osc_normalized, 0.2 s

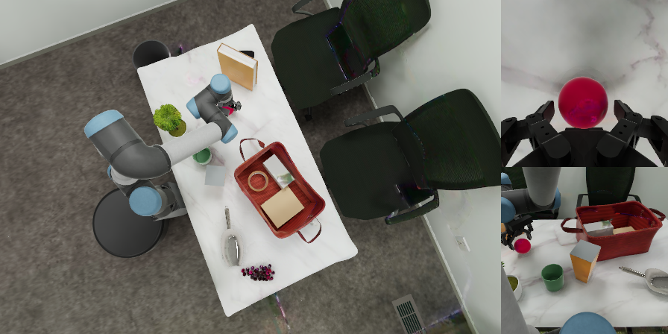R 473 265 57, 0 0 -100, -72 69 0, 85. Camera 383 -184 1508, 5 10 -99, 90 -43 0

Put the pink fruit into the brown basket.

[0.000, -0.001, -0.040, 0.000, 0.000, 0.000, -0.99]
